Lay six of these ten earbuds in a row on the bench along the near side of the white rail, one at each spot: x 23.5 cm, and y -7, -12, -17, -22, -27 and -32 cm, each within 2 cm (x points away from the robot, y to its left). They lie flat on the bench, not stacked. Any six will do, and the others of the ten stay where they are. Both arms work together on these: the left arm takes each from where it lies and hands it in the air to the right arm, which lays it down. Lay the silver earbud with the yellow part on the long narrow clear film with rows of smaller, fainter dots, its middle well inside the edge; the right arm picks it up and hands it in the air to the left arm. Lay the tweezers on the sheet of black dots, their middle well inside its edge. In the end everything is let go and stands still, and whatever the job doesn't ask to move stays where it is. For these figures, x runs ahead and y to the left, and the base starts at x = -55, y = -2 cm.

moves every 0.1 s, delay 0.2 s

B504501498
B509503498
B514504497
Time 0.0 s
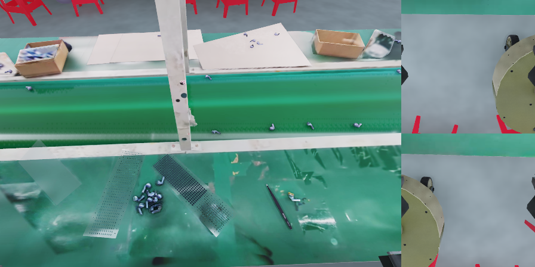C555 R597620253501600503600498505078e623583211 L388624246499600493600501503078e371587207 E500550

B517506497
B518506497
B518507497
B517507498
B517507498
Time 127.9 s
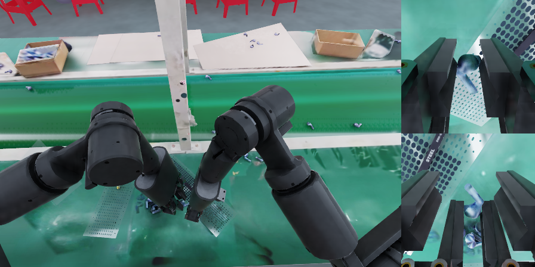C555 R490637288482598502478498403038e553584245 L482641290520598495524500597016e408577258 E500550

hold
L501494500
L503488500
L504487500
L504490501
L502495501
hold
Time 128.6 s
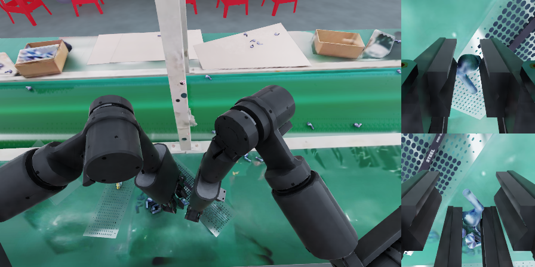C555 R490637288482598502478498403038e553584245 L482638290519598496524500597016e409575259 E500550

hold
hold
R500500500500500500467
R500500500500500500467
R499500500500500500478
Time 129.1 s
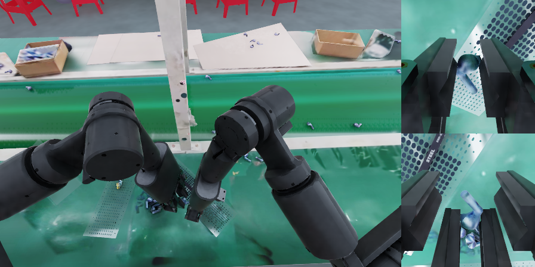C555 R490637288482598502478498403033e553584245 L483637290519598496524500597016e409575259 E500550

hold
hold
hold
L500500500500500500540
L499500500500500500540
L496495500500500500540
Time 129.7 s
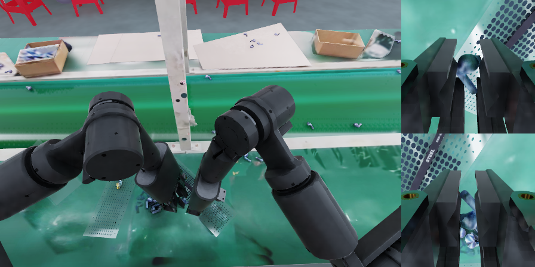C555 R490637288482598502478498403010e553584245 L483637290519598496524500597016e409575259 E500550

L493491501500500500534
L493489502500500500522
L495492502500500500512
L498497501
hold
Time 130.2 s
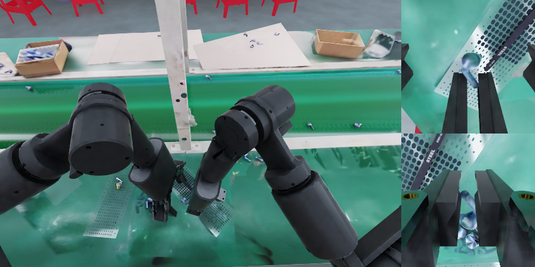C555 R490637288482598502477498403010e553584245 L481633290520598495524500597074e408574260 E500550

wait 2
R506503504e504501502
R520509515499499499492e512499506
R538516529498498497492e522496512
R555520540498498497492e531493517
R570520549498499498492e540491519
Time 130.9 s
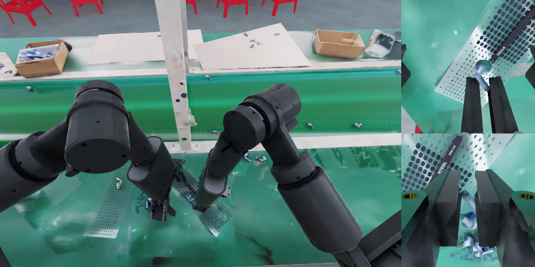C555 R496639292484599501479498402010e557584246 L481633290520598495524500597075e408573260 E500550

R581517553e545487519
R587512552e547484517
R587506547501501501492e546482514
R583500541502501502492e543481511
R571496532502502503492e536482508
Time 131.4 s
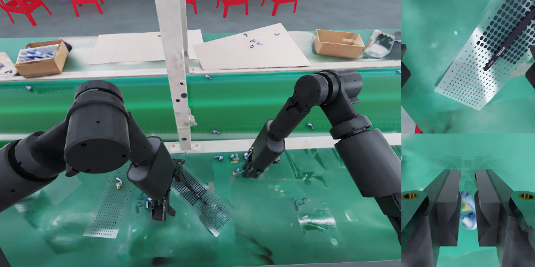C555 R536648317486599499481496402009e578578255 L480633290520598495524500597075e408573260 E500550

R554495524502502503492e527485505
R532496514e516491503
R512498505e506497501
R502500501
hold
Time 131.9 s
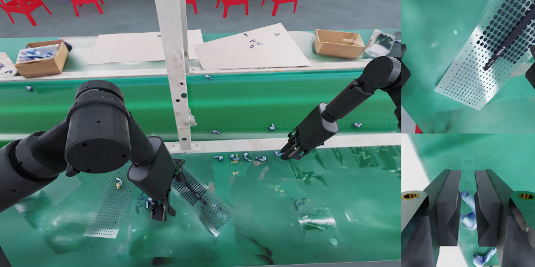C555 R566647330483598502479498402009e593570258 L481633290520598495524500597075e408573260 E500550

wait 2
L500500500504523499500
L500500500509546498500
L500500501510550498500
L499501501510551498500
L499500500506528499500
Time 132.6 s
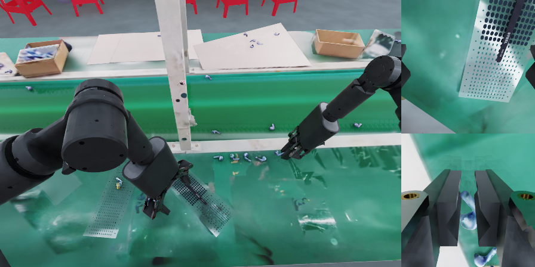C555 R566647330483598502479498402009e593570258 L481632290520598495564491576075e406571262 E500550

L499500500501505500500
hold
hold
hold
L496504504501501501500e500501500
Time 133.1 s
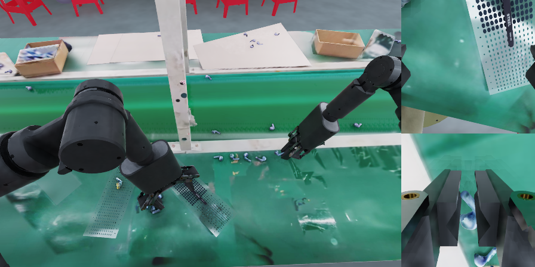C555 R566647330483598502479498402009e593570258 L480632290519598495586486549075e404569264 E500550

L486512513502505504500e500502499
L474521521503509507500e500504499
L464526524504512509500e498506498
L461526523504513510500e497507498
L464523518502511509500e498505498
L476515511501506506500e498504499
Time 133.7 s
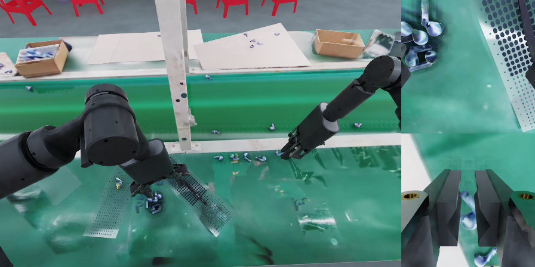C555 R566647330483598502479498402009e593570258 L469641299508600499594493533075e404570263 E500550

L491506504e499502500
L498501500
hold
hold
hold
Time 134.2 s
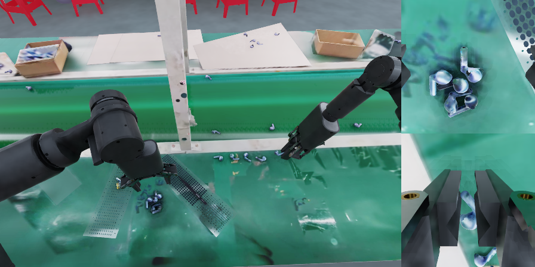C555 R566647330483598502479498402009e593570258 L460646303501600500597499525075e403571263 E500550

hold
L499501500500501500460
L499502500500502500460
L499502500500501500460
L499502499500501500472
L499502499500501500492e503507496
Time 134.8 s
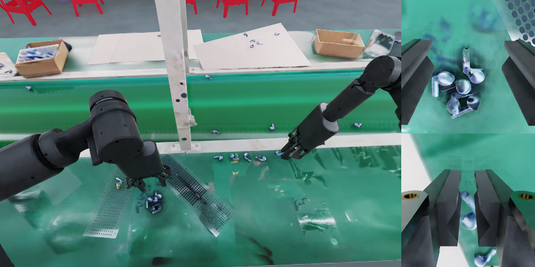C555 R566647330483598502479498402009e593570258 L460647303501600500597499524039e403571263 E500550

L499502500e504508495
L500503500500501500500
L500502499
L500502500
L500503500
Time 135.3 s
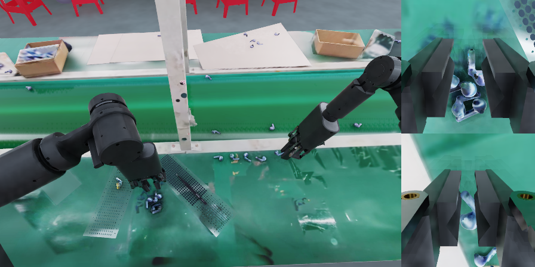C555 R566647330483598502479498402009e593570258 L459648303500600500598500522020e403573261 E500550

L500502500
L500502500
L500503500
L501503500
hold
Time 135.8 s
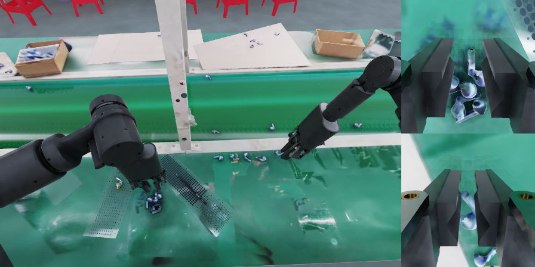C555 R566647330483598502479498402009e593570258 L459648303500600500598500522020e403574261 E500550

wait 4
R500502500 L500502500
R500505500 L501503500
R500505500 L501503500
R500504500 L501502500
R500504500 L501502500
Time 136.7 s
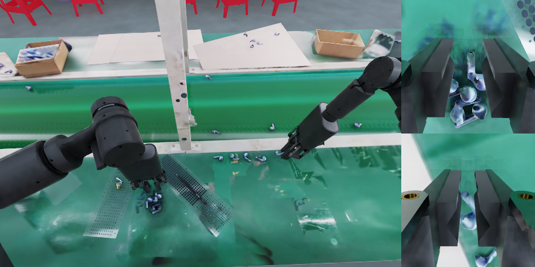C555 R566647331482598502479499402009e593570258 L459650303500600500597500522020e403574261 E500550

R500504500 L501502500
R500504500 L500502500
R500503500 L500502500
R499503500 L500502500
R499502500 L500501500e504504497
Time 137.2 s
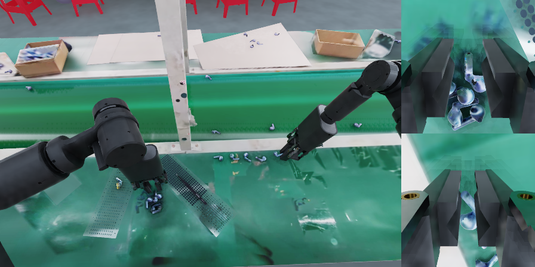C555 R566649331482598502479498402009e593571258 L459651303501600500597499522020e404575261 E500550

R500502500 L500502501e504504497
R500502500 L501503500
R500502500 L500503500
R500503500 L500503500
R500503500 L500503500
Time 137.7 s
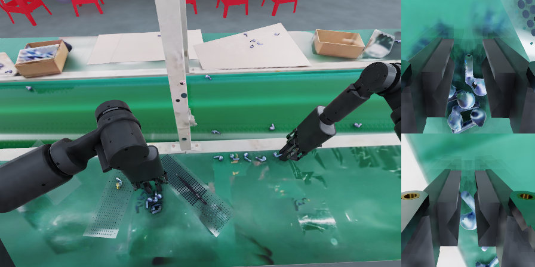C555 R565650331482598502479498402009e593571258 L459652303500600500598500522020e405576260 E500550

R500503500 L500502500
R500503500 L500502500
R500502500 L500503500
R500502500 L500503500
hold
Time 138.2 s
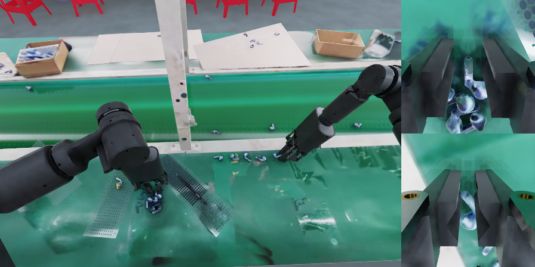C555 R566651331482598502479498402009e593571258 L459653303500600500598500522020e405576260 E500550

hold
hold
hold
R500500500500501500532 L500500500500500500485
R500500500500501500532 L500500500500500500485
R500500500500500500527 L500500500500500500491
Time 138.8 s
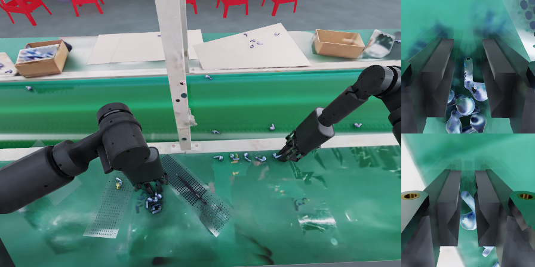C555 R566652331482598502479498402011e593571258 L459653303500600500598500522017e405576260 E500550

R500500500500500500509
hold
hold
R500495500 L500497500
R500489500 L500494500
R500486500 L500493500
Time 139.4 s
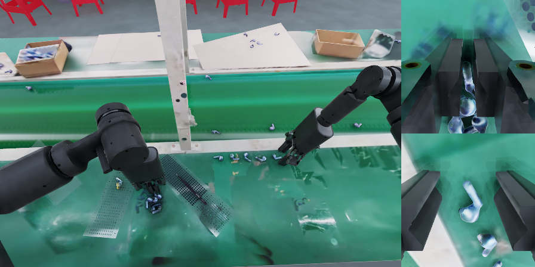C555 R565652331482598502479498402038e592571258 L459653303500600500598500522007e405576259 E500550

R500486500 L500492500
R500486500 L500492500
R500486500 L500492500
R500486500 L500492500
R501490500 L500495500
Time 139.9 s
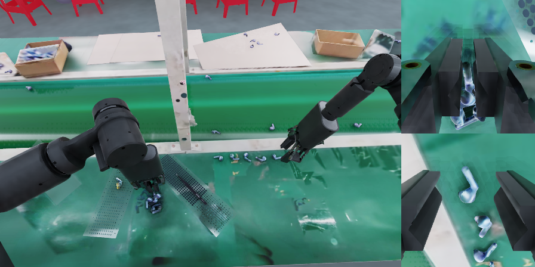C555 R565645330482598502479498402038e593570259 L459650303500600500598500522007e405575260 E500550

R501497500
hold
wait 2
L501500500500499500500e500500500
L503500498500496499500e501501499
L506499496499491498500e502503498
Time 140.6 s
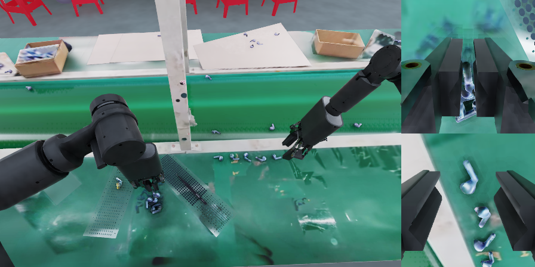C555 R565641330482598502479498402038e593568259 L459648303500600500598500522007e405574260 E500550

L510499494499488498500e504503498
L513499493499485498500e504504497
L514498492499482497500e504505496
L515497491498480496500e504507495
L516497490498479496500e506506495
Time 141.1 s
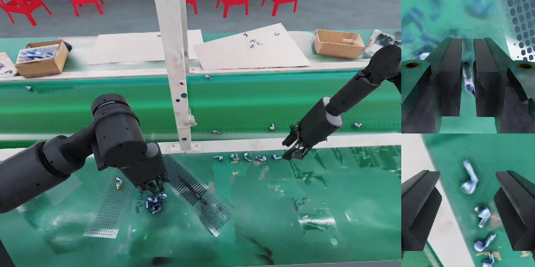C555 R565641330482598502479498402038e593568259 L464647300504600499590497544007e406575259 E500550

L517497489498478497500e506506495
L516497489497477497500e507505495
L516496490496477496500e507506495
L516496490496478496500e507505495
L514496491496480497500e506504495
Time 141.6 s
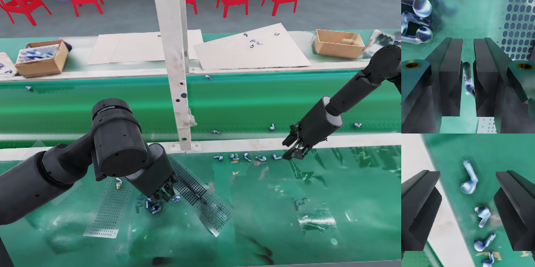C555 R565641330482598502479498402038e593568259 L473645295512599498563495578007e409578257 E500550

L513496492496482498500e506504496
L511496493497484498500e505504496
L509497494498487498500e503504496
L507498496498490498500e502503497
L504499498498495499500e502501499
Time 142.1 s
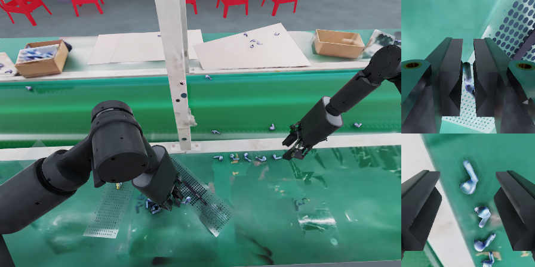C555 R565641330482598502479498402038e593568259 L479642291517598496533498594007e412580254 E500550

Le501500500
hold
hold
hold
hold
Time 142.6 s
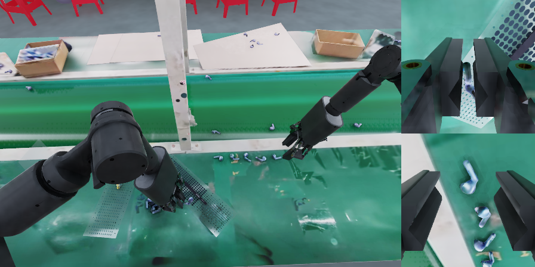C555 R565641330482598502479498402038e592569259 L481642290519598495524500597007e413581254 E500550

R491502497e495503499
R468507487499499498500e483511497
R440511472497498496500e467518495
R417510459497497496500e455523490
R403505449499498498500e448526484
R399498442e445526478
R404490440502500502500e447521475
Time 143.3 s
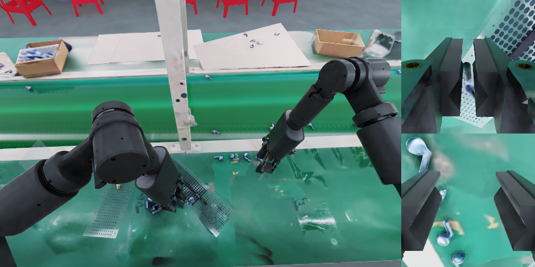C555 R542644320486599499479496402038e582575257 L481642290519598495525500597007e413581254 E500550

R417483444503501503500e454516475
R436483453502501504500e463510479
R463488472501501503500e478505487
R486495489e491501495
R498499498
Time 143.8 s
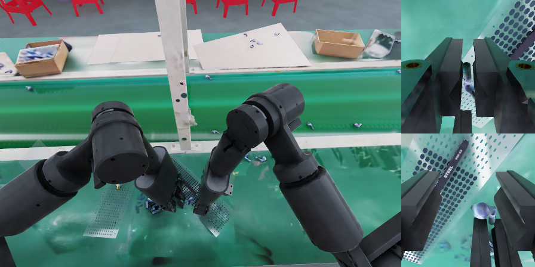C555 R495638292483599502478498402038e556585245 L481642290519598495524500597007e413581254 E500550

hold
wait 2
L503496499
L506491498
L508489497
L506492498e494488510
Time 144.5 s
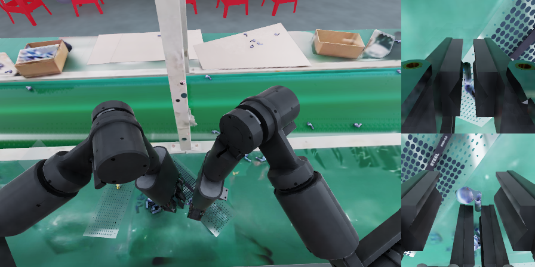C555 R491637289482598502478498402038e553585244 L482641290519598495524500597007e413581254 E500550

L503497499e491490510
hold
hold
hold
hold
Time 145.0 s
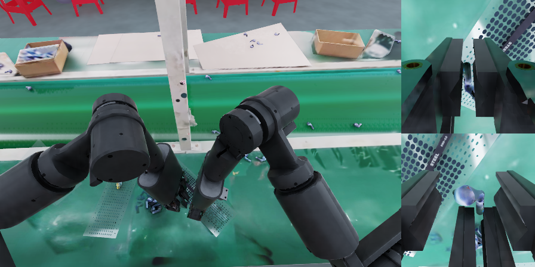C555 R491637289482598502478498402038e553585244 L484637289520598495524500597007e413577257 E500550

R500500500500500500495
R500500500500500500495
R500501500500500500494
R500501500500500500494
R500500500500500500494
R500500500500500500494
R500500500500500500494
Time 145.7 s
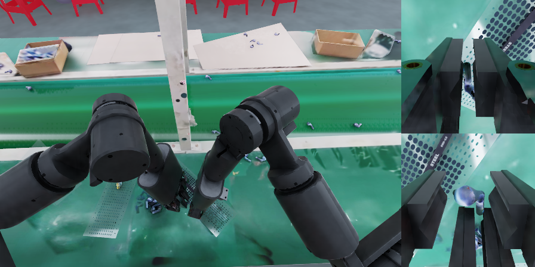C555 R492637289482598502478498402029e553585244 L484637289520598495524500597007e413577257 E500550

R500501500500500500495
R500501500500500500494
R500500500500500500494
R500500500500500500495
R500500500500500500494
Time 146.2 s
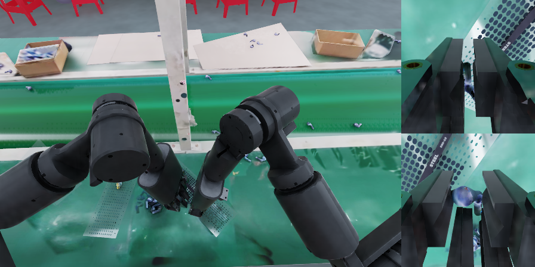C555 R492637289482598502478498402019e553585244 L484637289520598495524500597007e413577257 E500550

R500501500500500500495
R500501500500500500495
R500500500500500500507
hold
hold
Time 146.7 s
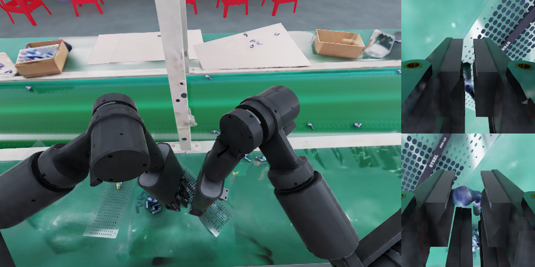C555 R492637289482598502478498402018e553585244 L484637289520598496524500597007e413577257 E500550

hold
L500500500500500500534
L500500500500500500534
L497495501500500500526
L493490502500499500508
